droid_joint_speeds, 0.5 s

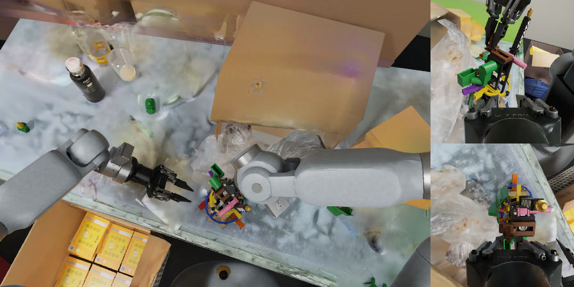R joints -121 -64 90 122 -17 32 -48, 365 -19 273, 20 15 -97, -61 80 -1, 19. L joints -25 -26 89 -96 -63 0 65, 342 102 224, -29 -81 -51, -95 20 23, 32. Camera 151 36 1158, 34 -1 -94, -4 -100 0

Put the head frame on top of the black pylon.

[0.06, -0.07, -0.03, 0.01, 0.04, -0.05, 0.04, 1.00, 0.00, 0.00, 0.00, 0.00, 0.00, 0.00, 0.00, 0.69]
